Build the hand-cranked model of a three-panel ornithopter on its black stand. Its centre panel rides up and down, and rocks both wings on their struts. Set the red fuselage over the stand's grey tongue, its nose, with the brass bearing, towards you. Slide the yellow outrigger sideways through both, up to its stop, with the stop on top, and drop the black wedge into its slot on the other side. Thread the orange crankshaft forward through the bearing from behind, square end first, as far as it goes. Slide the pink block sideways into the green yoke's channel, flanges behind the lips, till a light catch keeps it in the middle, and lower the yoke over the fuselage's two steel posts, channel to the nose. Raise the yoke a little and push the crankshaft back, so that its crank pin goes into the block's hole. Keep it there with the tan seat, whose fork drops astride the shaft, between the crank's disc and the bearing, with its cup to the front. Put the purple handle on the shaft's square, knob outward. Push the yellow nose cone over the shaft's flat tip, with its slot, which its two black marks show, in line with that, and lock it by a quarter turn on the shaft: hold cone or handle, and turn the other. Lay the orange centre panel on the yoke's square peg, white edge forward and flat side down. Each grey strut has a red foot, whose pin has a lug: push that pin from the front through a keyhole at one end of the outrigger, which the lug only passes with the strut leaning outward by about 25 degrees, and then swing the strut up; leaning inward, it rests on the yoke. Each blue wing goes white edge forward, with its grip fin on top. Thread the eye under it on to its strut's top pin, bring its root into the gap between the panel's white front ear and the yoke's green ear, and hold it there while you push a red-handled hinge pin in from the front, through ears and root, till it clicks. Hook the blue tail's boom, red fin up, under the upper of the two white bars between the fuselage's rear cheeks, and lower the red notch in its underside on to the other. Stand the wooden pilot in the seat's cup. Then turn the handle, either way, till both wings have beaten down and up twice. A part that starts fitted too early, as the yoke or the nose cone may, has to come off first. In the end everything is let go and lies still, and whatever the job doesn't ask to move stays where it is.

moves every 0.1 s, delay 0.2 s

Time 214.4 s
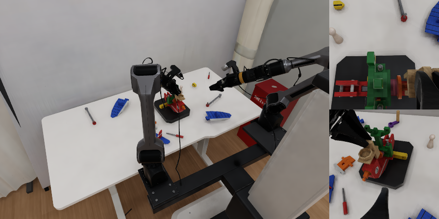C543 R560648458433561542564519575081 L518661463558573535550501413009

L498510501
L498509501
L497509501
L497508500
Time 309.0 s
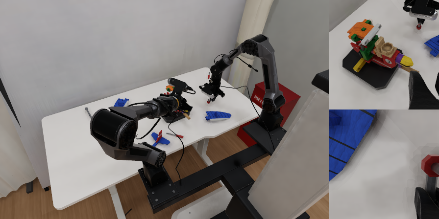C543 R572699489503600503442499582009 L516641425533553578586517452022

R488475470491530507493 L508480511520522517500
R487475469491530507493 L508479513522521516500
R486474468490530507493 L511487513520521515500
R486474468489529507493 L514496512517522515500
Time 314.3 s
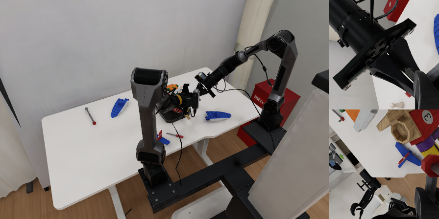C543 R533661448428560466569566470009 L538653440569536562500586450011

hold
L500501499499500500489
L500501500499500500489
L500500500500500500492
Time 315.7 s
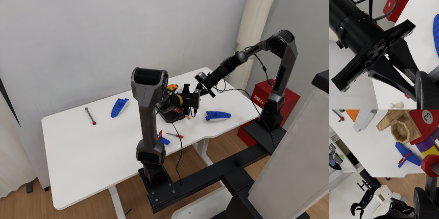C543 R533661448428560465569566470019 L538653440569537562500586449009

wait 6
R505495504
R510491506
R518486509
R524483512
R520487509
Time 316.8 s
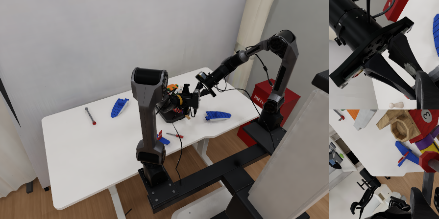C543 R535659449428560465569566471019 L538653440569537562500586449009

R513492504
R506497502
R504498501
R503499502
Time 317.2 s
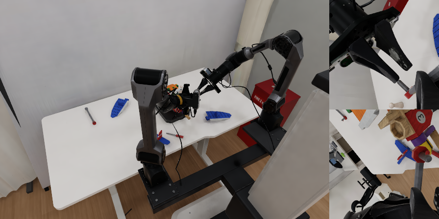C543 R539655450428559465569566471019 L538653440569537562500586449009

R502499502
R502499502
R502499502
R502499502
hold
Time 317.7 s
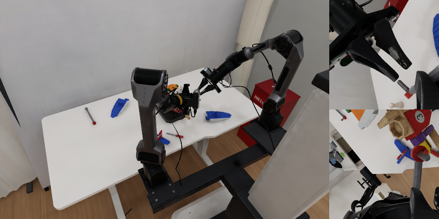C543 R540655451428560465569566470019 L538653440569537562500586449009

hold
hold
hold
R501499503503500501500
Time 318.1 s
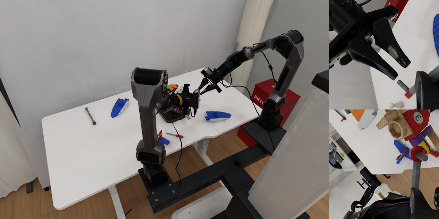C543 R540655451428560465569566470019 L538653440569537562500586449009

R502499506506499502500
R503499513514496504500
R504501518522494506500
R506502524528492507500
R507503527531491507500
R507503528532491506500
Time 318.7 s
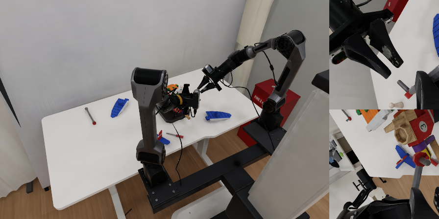C543 R541654456426561472566574488019 L538653440569537562500586449009

R507503528532491505500
R508501526532491504500
R509499524532490504500
R509496517532490503500
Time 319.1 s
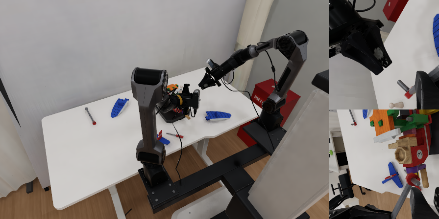C543 R544654464425564484560576522019 L538653440569537562500586449009

R509493512532489503500
R509491509531489502500
R509490508531489502500
R510490507531489501500
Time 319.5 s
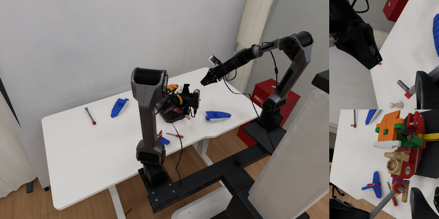C543 R547652468424564496552565556019 L538653440569537562500586449009

R511490507532490500500
R511491507531490499500
R511491507530491499500
R508494506524493499500
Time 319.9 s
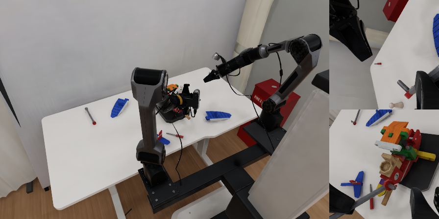C543 R550648469422563507541542581019 L538653440569537562500586449009

R506496505518495499500
R504498504510498499500
R503500504505500499500
R502501504
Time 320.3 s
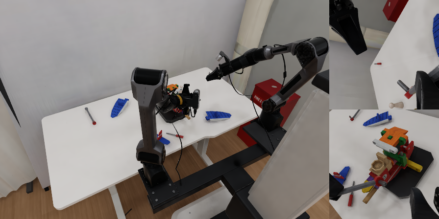C543 R552645470422561514534522591019 L538653440569537562500586449009

R501502504
R501502503
R501502503
R501501502
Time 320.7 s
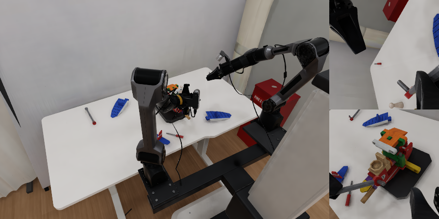C543 R552645470422561515534521592019 L538653440569537562500586449009

hold
hold
hold
L499492497499500498492
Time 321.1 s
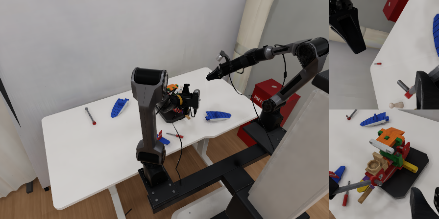C543 R553646471423561516535520591019 L538653440569537562500586449009

L497484494498500496492
L490469487495499494492
L484458481493498492492
L477457476492496493492
L472461473491493495492
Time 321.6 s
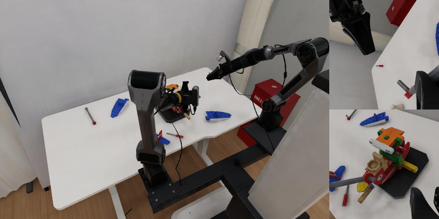C543 R553646471423561516535520591019 L536644437572534561506584446009

L469475480488489495492
L468487487486486494492
L468502500483484489492
L469512508481482485492
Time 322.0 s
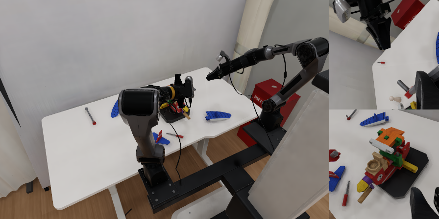C543 R553646471423561516535520591019 L527632430569535564518577439009

L470516512480481481492
L472517513480482479492
L472517514481482478492
L471516514482481477492
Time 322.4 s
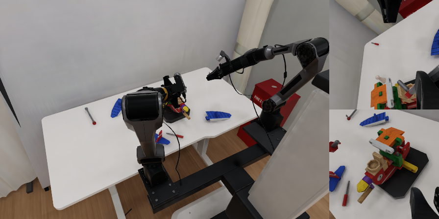C543 R553646471423561516535520591019 L517636433562538569543557430009

L469516512483481476492
L469515511483480476492
L468515510484480475492
L467514509485480475492
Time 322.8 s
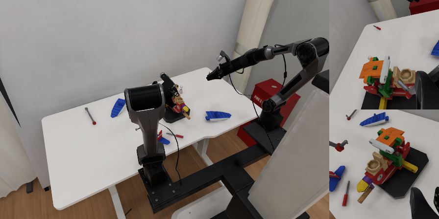C543 R553646471423561516535520591019 L506641438555538574569529434009

L468515509487480475492
L468515509488481475492
L476522517490484476492
L483529526492486476492
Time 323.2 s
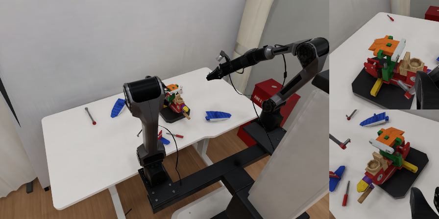C543 R553646471423561516535520591019 L496646441548536580586498449009

L492542534494488481492
L497551540496490486492
L499554537498491493492
L498553532498491497492
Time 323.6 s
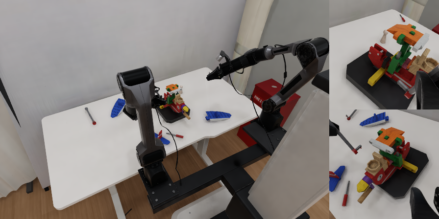C543 R553646471423561516535520591019 L492660450545534583589470465009

L497537523500494500492
L496521517501496501492
L498507511
L500501507
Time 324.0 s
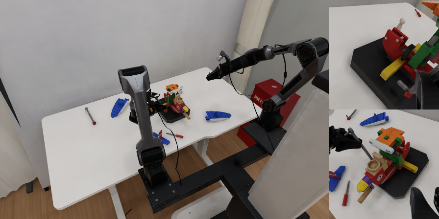C543 R553646471423561516535520591019 L491676457539536585590465473009

L501499504
L502499503
L502499503
L501500502
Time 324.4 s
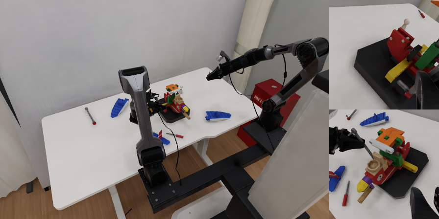C543 R553646471423561516535520591019 L490676459539536585590465474009

hold
hold
hold
hold
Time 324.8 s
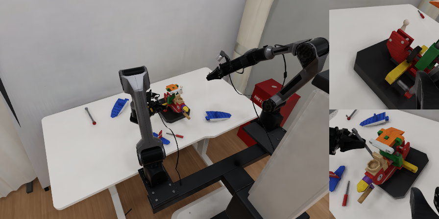C543 R553646471423561516535520591019 L491676459539535585590467473009

L499499499
L499499497501500501492
L499499498
L499499498
L498500499
L497501500
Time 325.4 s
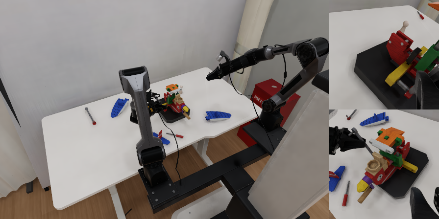C543 R553646471423561516535520591019 L491675459539534586590468472009

L496501501
L496501501
L496501501
L496502501
L496502501
L495502502
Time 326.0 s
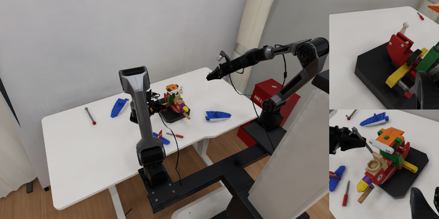C543 R553646471423561516535520591019 L491675460539533586591468472009

L495501502
L494501502
L494501502
L494501503
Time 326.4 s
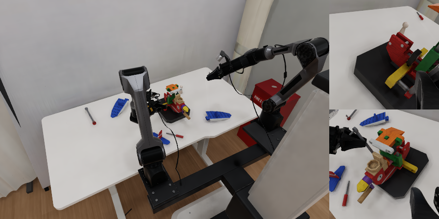C543 R553646471423561516535520591019 L491675460539534586590468471009

L493501505
L491501507
L491500506
L491500505
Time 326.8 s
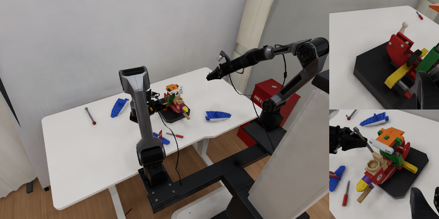C543 R553646471423561516535520591019 L491676461540534585590467471009

L491499504
L491499504
L491499504
L491499504
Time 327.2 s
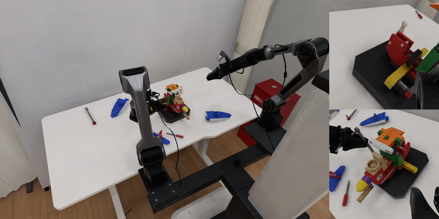C543 R553646471423561516535520591019 L491676461541534585590467470009

L491499503
L492499503
L492499503
L493499502
L493499502
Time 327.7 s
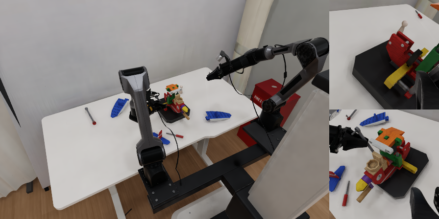C543 R553646471423561516535520591019 L491676461541535584589466470009

L494499502
L495499502
L495498502
L495498502
L496498502
L496498502
L496498502
L496498502
L496498502
L496498502
L496498502
L496498502
L499498498
L503498495
L503498495
L505498493
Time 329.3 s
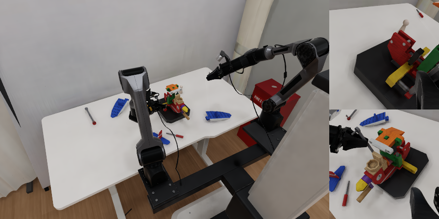C543 R553646471423561516535520591019 L490677461540536584590467471008

L508496491
L509495492
L512495491502502499492
L514495490502503498492
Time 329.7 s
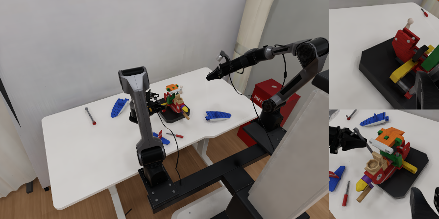C543 R553646471423561516535520591019 L489677460537537586591468474009

L513495491502503498492
L512495493502503498492
L512495495501503498492
L511495496501503497492
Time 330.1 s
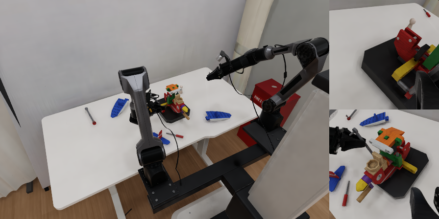C543 R553646471423561516535520591019 L488677459535536586592469475009

L511495496501504497492
L511495496501503497492
L512495496501503497492
L512495497501504498492
L512494496501504498492
L512495496501503497492
L512495497501503497492
L511495497501503498492
L509496497501503498492
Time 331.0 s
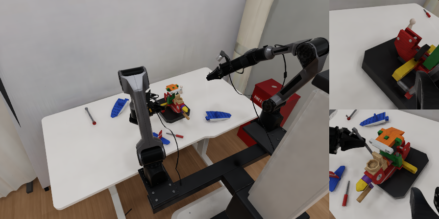C543 R553646471423561516535520591019 L488677459535536586592469475009

L509498497501503499492
L508500497
L506501497
L504502497
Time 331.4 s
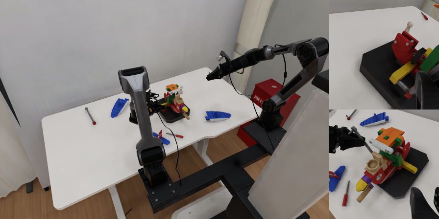C543 R553646471423561516535520591019 L489675459537534587591468474009

L503502498
L503502498
L502501499
hold
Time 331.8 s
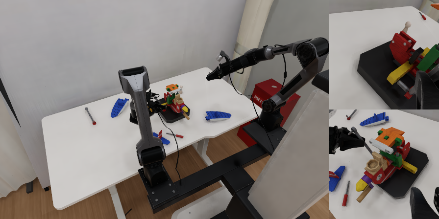C543 R553646471423561516535520591019 L490675459537534586591468473009

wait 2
L499500501500501500492
L499500501501503500492
hold
L497500502
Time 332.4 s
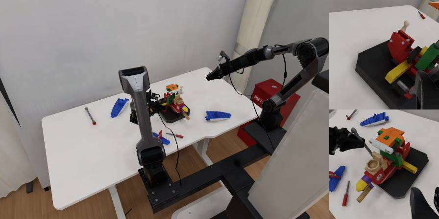C543 R553646471423561516535520591019 L491676458539534585590468471009

L495500504
L493500506
L494500506
L495501504
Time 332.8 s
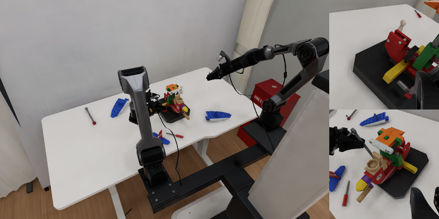C543 R553646471423561516535520591019 L491675459540533585590469469009

L495502503
L495502503
L496502504
L496503503
